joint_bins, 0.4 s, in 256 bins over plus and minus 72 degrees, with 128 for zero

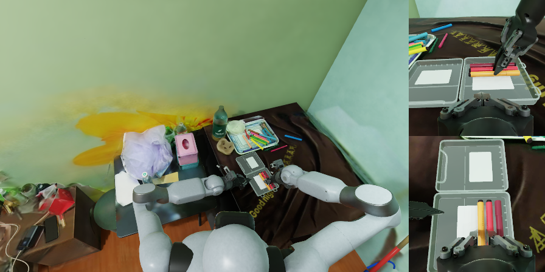R joints 61 35 -123 104 112 -29 5, 502 -289 21, 35 16 -92, 42 -91 0, 16. L joints 2 -65 59 -92 -63 20 -7, 504 -200 24, 37 -78 -51, -90 -43 -1, 1. Camera -85 65 1187, 62 2 -78, 3 -100 0

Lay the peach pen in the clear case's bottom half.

129 141 130 115 137 130 121 47 128 128 128 128 128 128 128 5
